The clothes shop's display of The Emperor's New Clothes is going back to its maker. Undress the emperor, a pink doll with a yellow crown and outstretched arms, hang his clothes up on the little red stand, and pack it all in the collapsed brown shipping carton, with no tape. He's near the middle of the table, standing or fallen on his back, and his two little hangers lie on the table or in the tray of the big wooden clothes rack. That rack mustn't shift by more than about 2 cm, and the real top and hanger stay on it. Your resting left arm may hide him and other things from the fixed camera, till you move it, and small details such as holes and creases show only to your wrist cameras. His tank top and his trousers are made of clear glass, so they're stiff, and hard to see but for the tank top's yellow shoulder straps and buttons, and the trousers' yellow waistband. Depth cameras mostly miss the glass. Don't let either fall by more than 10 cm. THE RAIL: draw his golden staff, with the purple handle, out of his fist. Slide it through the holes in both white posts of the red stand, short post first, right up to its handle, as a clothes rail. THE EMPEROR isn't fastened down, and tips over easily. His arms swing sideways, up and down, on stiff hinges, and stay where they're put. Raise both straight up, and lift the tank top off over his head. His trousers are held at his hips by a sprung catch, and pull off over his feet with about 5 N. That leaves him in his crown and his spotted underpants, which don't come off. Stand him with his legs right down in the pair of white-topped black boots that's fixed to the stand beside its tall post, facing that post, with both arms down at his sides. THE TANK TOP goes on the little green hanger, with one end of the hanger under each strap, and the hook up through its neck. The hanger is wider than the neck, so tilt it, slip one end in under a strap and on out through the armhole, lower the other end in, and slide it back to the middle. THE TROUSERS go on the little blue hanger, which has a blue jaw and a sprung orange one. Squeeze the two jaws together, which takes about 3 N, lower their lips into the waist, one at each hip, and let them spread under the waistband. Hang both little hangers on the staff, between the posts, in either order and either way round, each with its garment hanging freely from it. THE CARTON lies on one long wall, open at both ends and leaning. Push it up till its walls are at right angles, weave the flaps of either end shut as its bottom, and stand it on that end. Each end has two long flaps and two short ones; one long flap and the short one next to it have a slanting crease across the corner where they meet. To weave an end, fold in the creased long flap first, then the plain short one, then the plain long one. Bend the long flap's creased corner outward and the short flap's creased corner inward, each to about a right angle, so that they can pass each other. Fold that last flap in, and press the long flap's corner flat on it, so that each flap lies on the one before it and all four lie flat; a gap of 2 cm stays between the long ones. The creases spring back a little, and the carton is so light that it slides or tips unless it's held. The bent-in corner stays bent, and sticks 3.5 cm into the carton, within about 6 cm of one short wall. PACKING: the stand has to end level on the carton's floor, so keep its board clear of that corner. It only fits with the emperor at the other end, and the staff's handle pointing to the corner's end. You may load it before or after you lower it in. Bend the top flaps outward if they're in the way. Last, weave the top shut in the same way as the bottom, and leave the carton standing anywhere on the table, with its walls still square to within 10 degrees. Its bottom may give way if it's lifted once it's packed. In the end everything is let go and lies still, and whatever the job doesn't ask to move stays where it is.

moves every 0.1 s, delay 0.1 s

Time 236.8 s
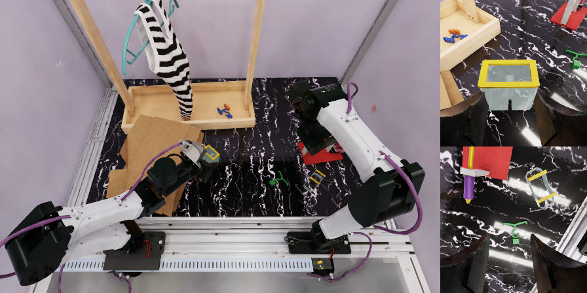C559 R573666353544588516537498407049 L493671348569513571571501430054

R481518489504503495500 L497502500
R476525485504501494500 L497502500
R480519488504501495500 L497502500
R482521490504502495500 L497502499
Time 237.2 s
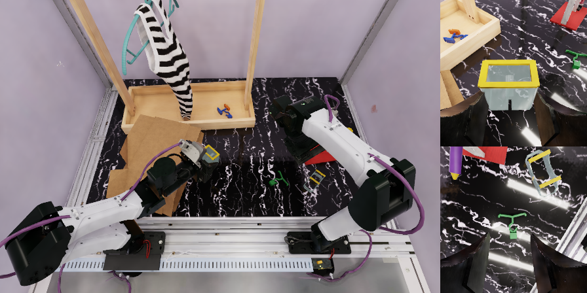C559 R565673349546587518539498408049 L493671348569513571571501430054

R482523492505502495500 L497502499
R478531488504501494500 L497502499
R482525491503500495500 L498501500
R485528493502501495500 L498502500
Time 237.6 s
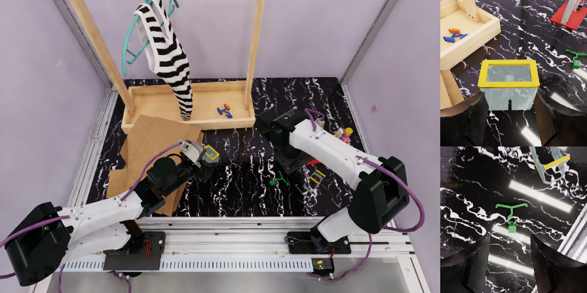C559 R558679345547586521541500409049 L493671348569514571571500430054

R489527495502502495500 L498501500
R489530493502502495500 L498501500
R489526493501501495500 L498501500
R492522495502501495500 L498501500
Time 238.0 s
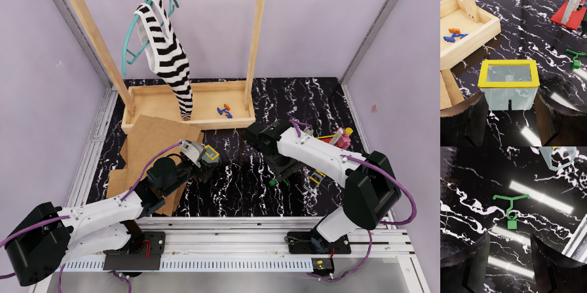C559 R553687343548585522541500409049 L493671348569514571571500430054

R494518496502501496500 L498501500
R497517495501501495500
R498516495501501495500
R499514495500501495500
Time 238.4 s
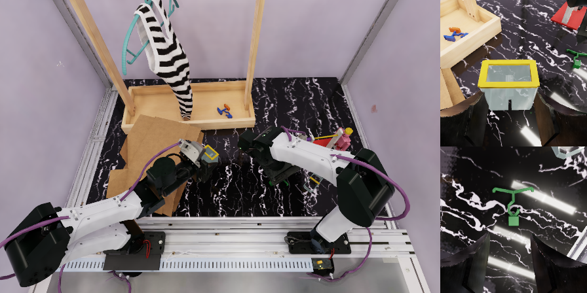C559 R550691342548585524541502409049 L492671348569514571572500430054

R500513495500500495500
R501512495500500494500
R501513494500500494500
R502512494500500494500
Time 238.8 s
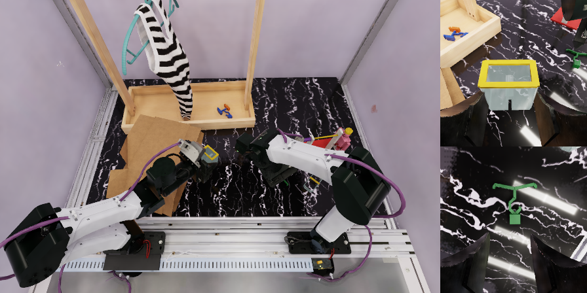C559 R548694342548585524542503409049 L492671348569514571572500430054

R504509495500500494500
R505506496500501495500
R505504497499501494500
R506504496499500494500
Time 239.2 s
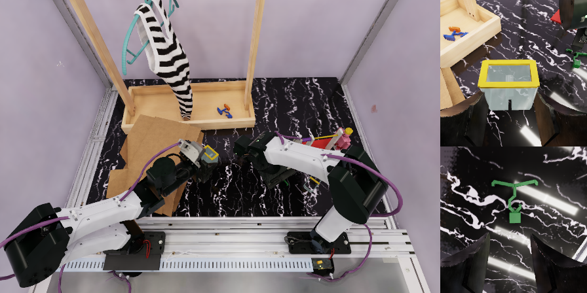C559 R548695341548584525542503409049 L492671348569514571572500430054

R506504496499500494500
R506503496499500495500
R506503496499500495500
R506503496499500495500
R506503496499500494500
R506503496499500494500
R506503496499500495500
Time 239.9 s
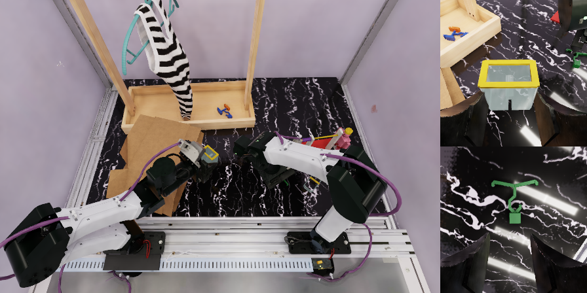C559 R548696341548584524541503409049 L492671348569514571572500430054

R506502496499500495500
R505502496499500495500
R505502496499500495500
R505502496499500495500
R505502496499500495500
R505502496499500495500
R505501496499500496500
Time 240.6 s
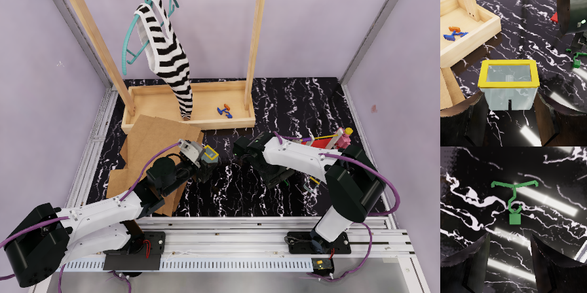C559 R548696341549584524541502409049 L492671348569514571572500430054

R505500496499500497500
R504499497
R504499497
R503499497
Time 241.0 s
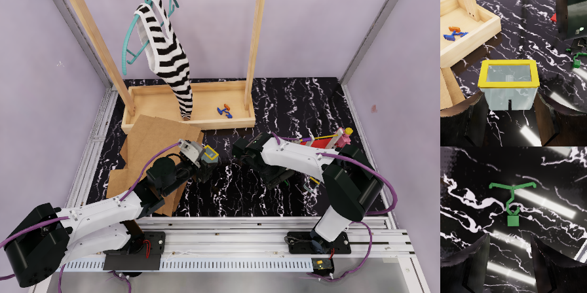C559 R548697341551583524541501409049 L492671348569514571572500430054

R503499497
R503499497
R503499497
R504504497
R505510498
R505516498500500499494
R502518501501500500494
R499516504
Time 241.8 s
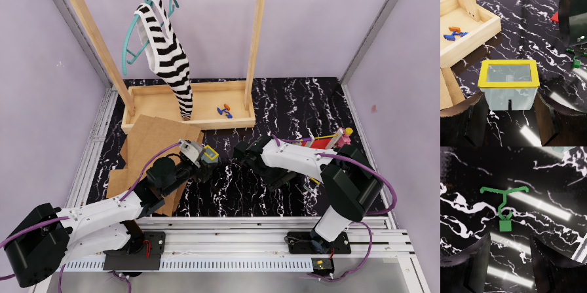C559 R551699339553581523541498409046 L492671348569514571572500430054

R497515506502500502500
R497513507503500503500
R498513506502500503500
R499512506502500502500
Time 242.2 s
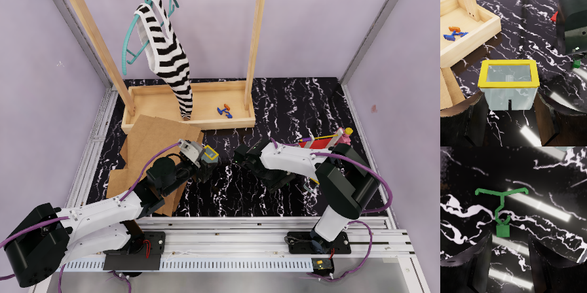C559 R551703339554581523542498409044 L492671348569514571572500430054

R498510506
R498510506
R498510505
R499509505
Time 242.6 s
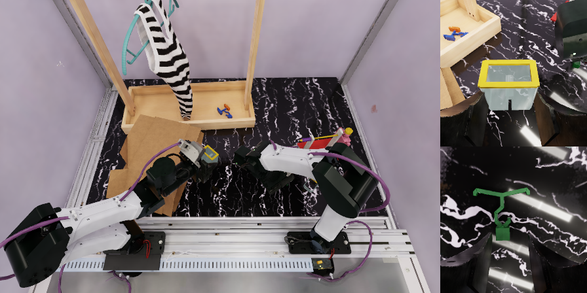C559 R551706339553581523542499409044 L492671348569514571572500430054

R498506505
R498504505
R498503505
R498503504
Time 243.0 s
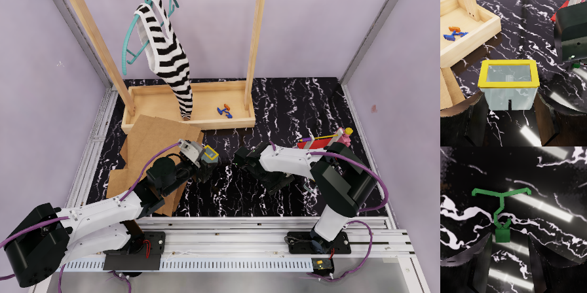C559 R551707339553581524542499409044 L492671348569514571572500430054

R499503504
R499503504
R499503504
R499502504
R499502504
R499502504
R499502504
R499502504
R499502503
R500502503
R501501502
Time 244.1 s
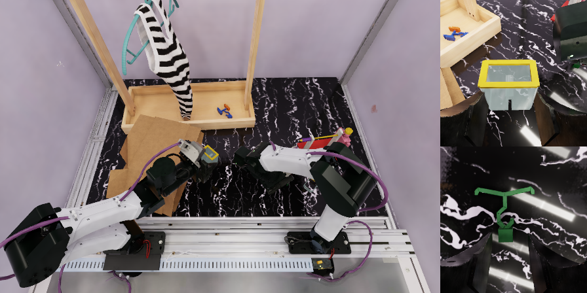C559 R551707340552582524541500409044 L492671348569514571572500430054

R501501501
hold
hold
hold
R501501500499499500460
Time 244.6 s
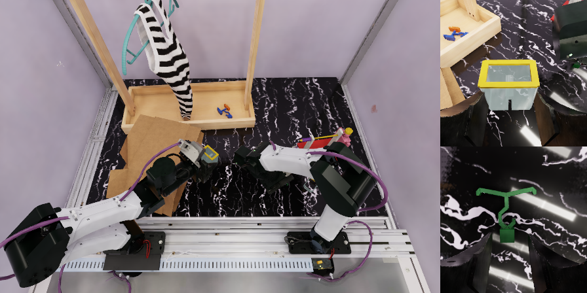C559 R551707340552582525541501409044 L492671348569514571572500430054

R501501500499499500460
R501500500500499500470
R500500500500500500485
R500500500500500500485
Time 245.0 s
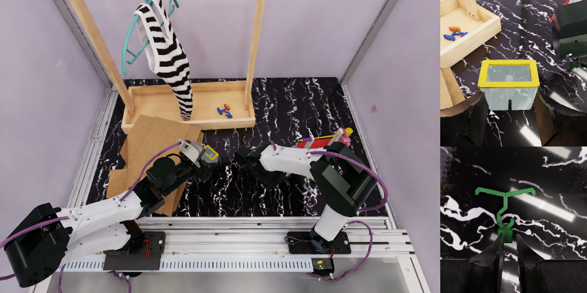C559 R551707340552582525542500409017 L492671348569514571572500430054

R499500500500500501485
R499493500
R499487500
R499477500
R499467500
R498465501
R498468501
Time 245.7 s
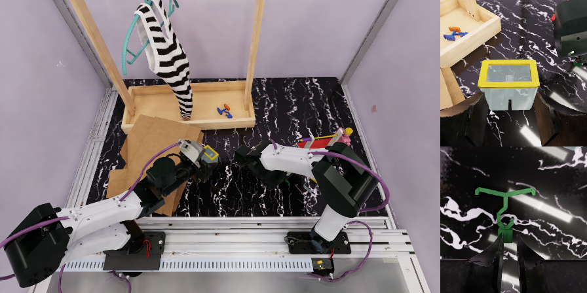C559 R551704340553581524542499409017 L492671348569514571572500430054

R500477499
R500484499
R499487500
R498488501
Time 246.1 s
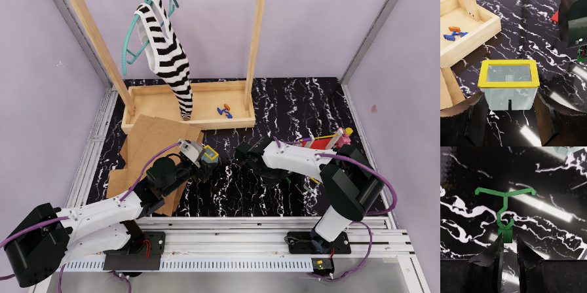C559 R551701340553581524542499409017 L492671348569514571572500430054

R497488502
R497488502
R497488502
R497488502
R497488502
R497488502
R497490502
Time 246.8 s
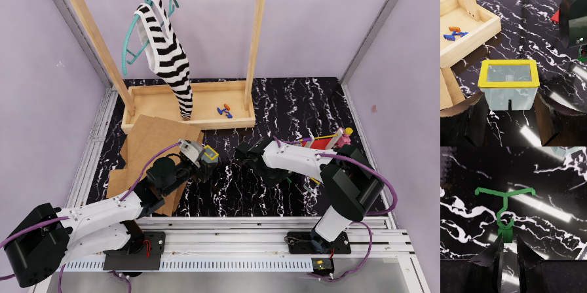C559 R552700340553581524542499409017 L492671348569514571572500430054

R498493501
R499497500
hold
hold
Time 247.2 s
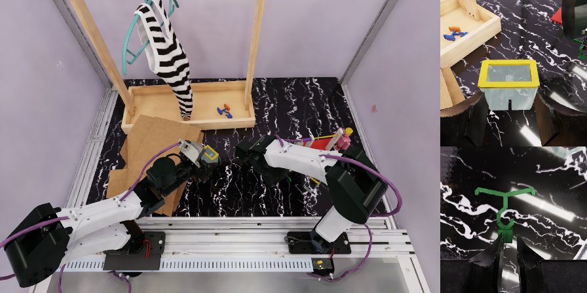C559 R551697340552582525542501409017 L492671348569514571572500430054

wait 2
R501496500500501502490
R504491499501502505490
R509480499504505510490
R514470498506508516490
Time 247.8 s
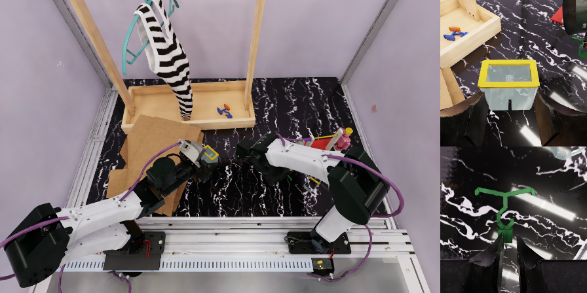C559 R552696341551582526541503409017 L492671348569514571572500430054

R519469495506510519490
R522474491505510520490
R521483489503509520490
R518488490502508521490
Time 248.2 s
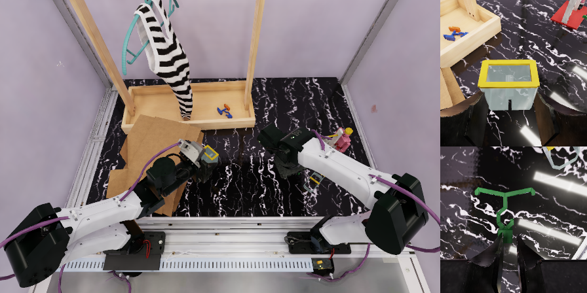C559 R558682343537587531527522406017 L492671348569514571572500430054

R515491492503507522490
R511492495504507523490
R509494497505506524490
R507495500507506525490
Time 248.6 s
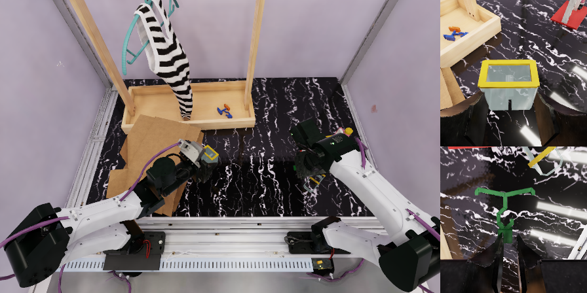C559 R567676340525591533512531406017 L492671348569514571572500430054

R506497503508505525490
R504497505509504526490
R503497508511503526490
R502498510512503526490
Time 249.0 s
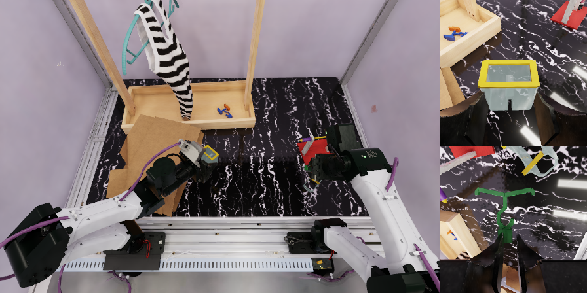C559 R575673338509592538488539408017 L492671348569514571572500430054

R502499511513502526490
R503498512514502526490
R504499514515502526490
R505500514516502526490
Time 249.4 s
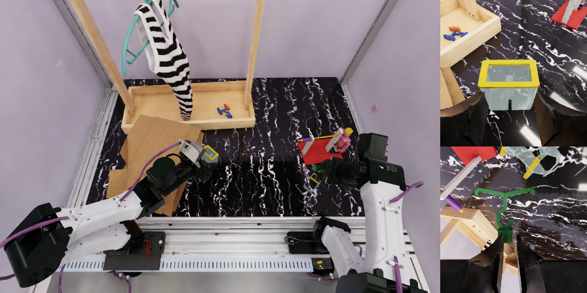C559 R581673338497590544470541414017 L492671348569514571572500430054

R505502514518501526490
R507502514519502525490
R501500514516498518490
R500501514516497516490
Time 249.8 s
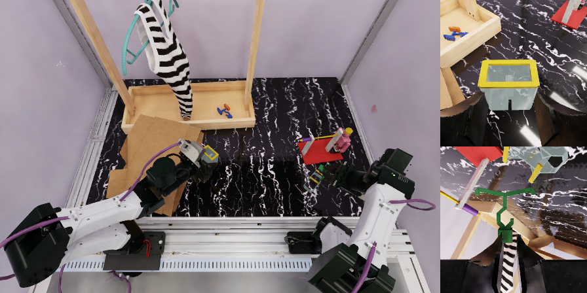C559 R587675338483582554448539424017 L492671348569514571572500430054

R500501514515497513490
R504504512514500513490
R503502511512500510490
R501501511512499508490
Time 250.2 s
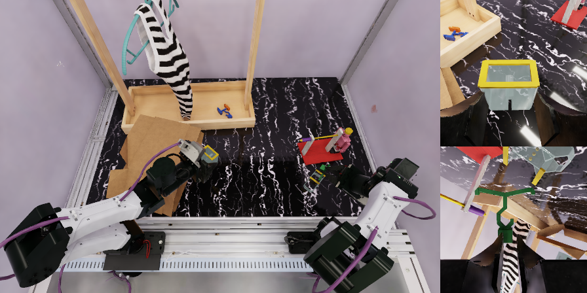C559 R588677339474576560441537428017 L492671348569514571572500430054

R501501510512499507490
R502503509511499508490
R502504508510499508490
R501503508510499507490
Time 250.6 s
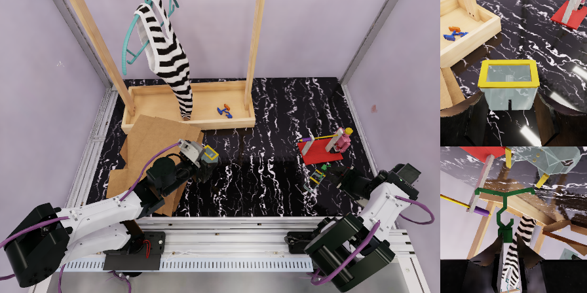C559 R590678339472572563438536431017 L492671348569514571572500430054

R500502508510499506490
R499500508509499504490
R499499508508498504490
R498498507507498503490
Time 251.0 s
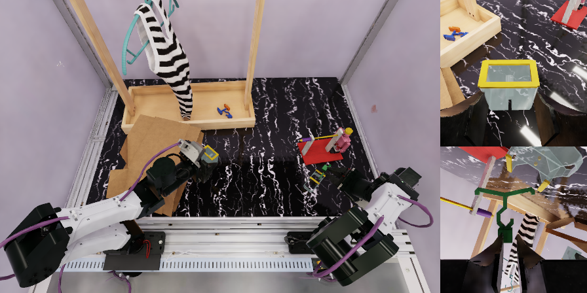C559 R591679340470570565435536432017 L492671348569514571572500430054

R497498507507498503490
R497498506507498503490
R498498506507498503490
R497498506507498503490
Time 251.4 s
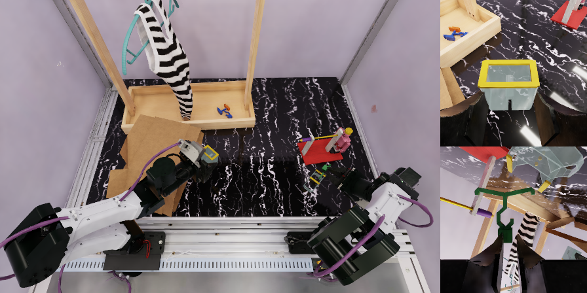C559 R591679340470569565436536432017 L492671348569514571572500430054

R497498506507498503490
R497498506507499503490
R497498506507499503490
R497498506507499503490
R497498506507499503490
R497498506507499503490
R498497506506499503490
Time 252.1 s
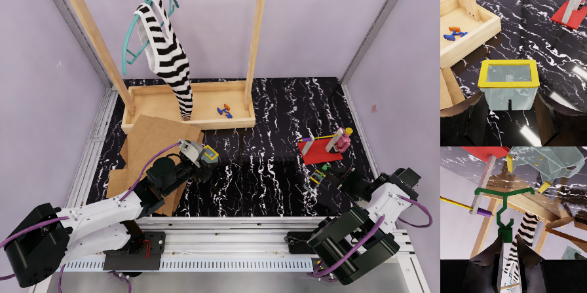C559 R591680340469569566436536432017 L492671348569514571572500430054

R499496506505499502490
R499497505505499502490
R499497505505499502490
R499497505505499502490
R499497505505499502490
R499497505505499502490
R499497505505499502490
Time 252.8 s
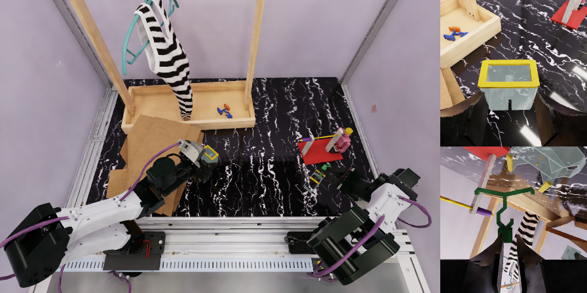C559 R591680340469568567436537433017 L492671348569514571572500430054

R499498504504499502490
R499499503502499502490
R499499502
hold
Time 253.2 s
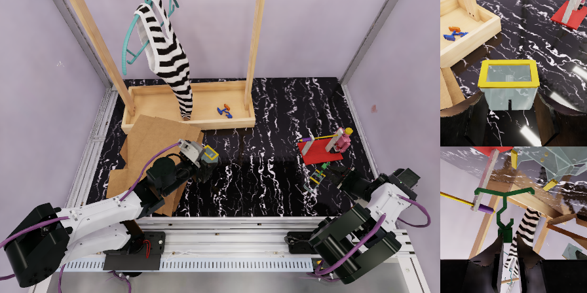C559 R590679341468565569436538434017 L492671348569514571572500430054

hold
hold
R501504502
R502509503500501501490
R501516501
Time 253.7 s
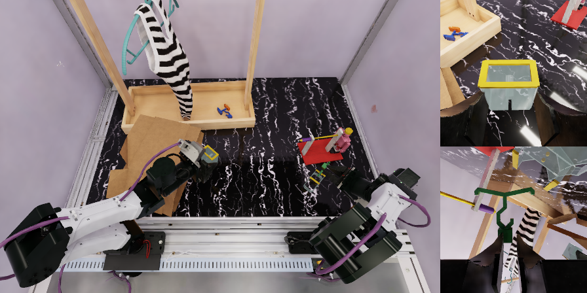C559 R591679342467565569436538434017 L492671348569514571572500430054

R498520499
R496517496
R495513495
R494507494500500501490
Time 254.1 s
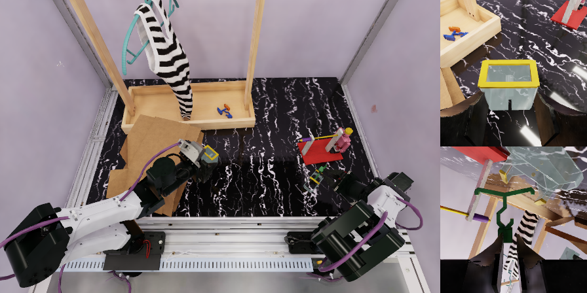C559 R589685341467565568435537433017 L492671348569514571572500430054

R494503493
R495501494
R493501493498500501490
R491501491496500503490
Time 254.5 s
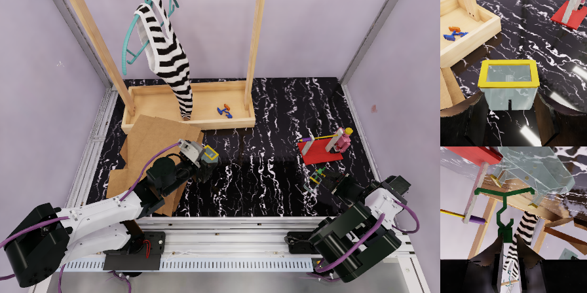C559 R589686340467565569435537434017 L492671348569514571572500430054

R490502490495500505490
R490503490491500508490
R491503490488500511490
R493502492489500509490
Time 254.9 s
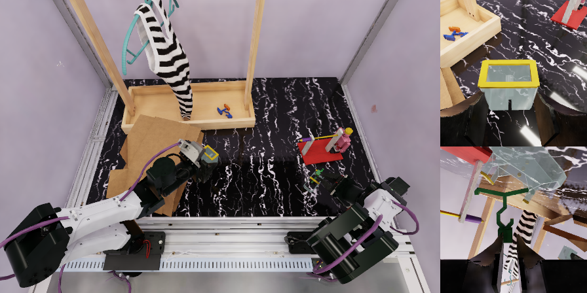C559 R587686338465565567433533433017 L492671348569514571572500430054

R496500494492500506490
R500498496495500501490
R501498497497500499490
R502498498497499499490
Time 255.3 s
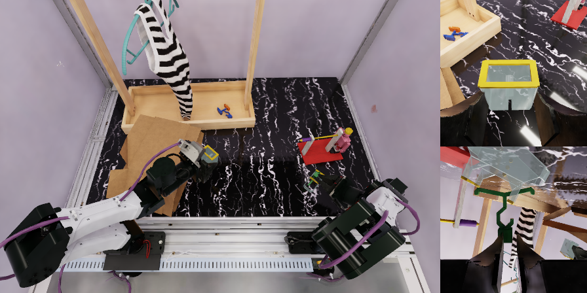C559 R585687337460566564431524432017 L492671348569514571572500430054

R502498498497499498490
R502498498497499498490
R502498498497500498490
R502498498497500498490
R502498498497500498490
R502498498497500498490
R502498498497500499490
R502498499
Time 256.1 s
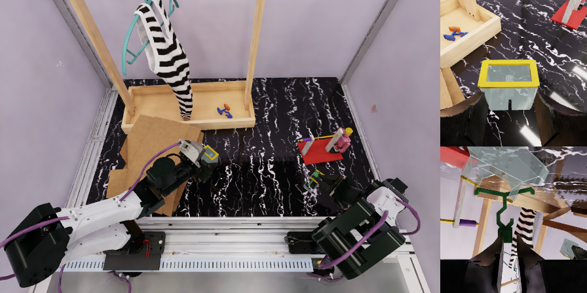C559 R585687337460566563431524431017 L492671348569514571572500430054

hold
hold
hold
R501500499497499501490
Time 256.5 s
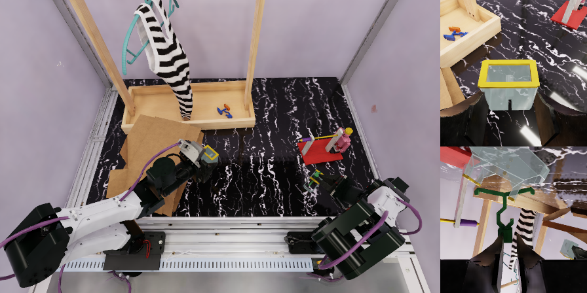C559 R585687337460567563431524431017 L492671348569514571572500430054

R501500499496499502490
R502501500495499504490
R501502499495499505490
R500502499494499505490
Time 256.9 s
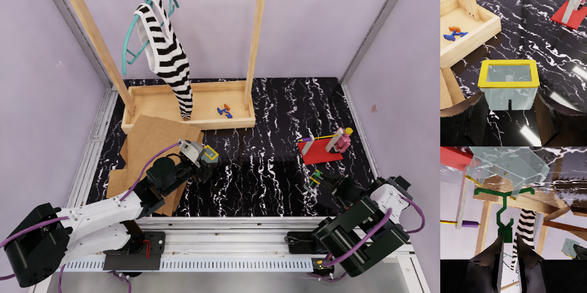C559 R586686337459568560431520430017 L492671348569514571572500430054

R500501499494499505490
R500501499494499505490
R499501499494499506490
R498502499494499506490
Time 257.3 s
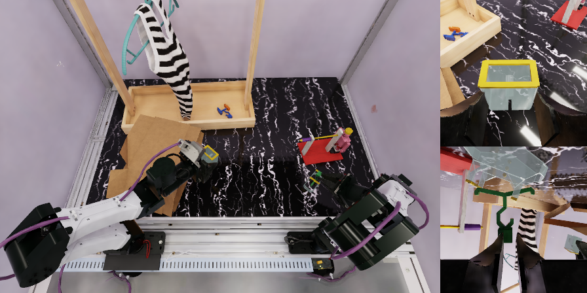C559 R587686337456569557430514430017 L492671348569514571572500430054

R498501499494499506490
R498501499493499506490
R498501499493499507490
R498502499493499507490
